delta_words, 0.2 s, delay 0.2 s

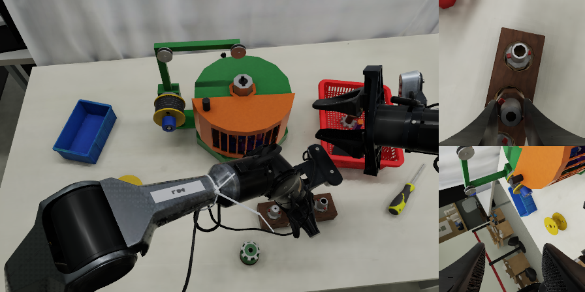R 154 416 292, -80 42 43, 19 85 -49, 45. L 149 630 240, 37 92 15, 39 -1 -92, 17. Camera 716, -2 86 51, 100 2 0

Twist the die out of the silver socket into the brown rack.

R right 0 tipaway 0 open 1 L right 1 down 11 tipnear 1 tipleft 1 close 13
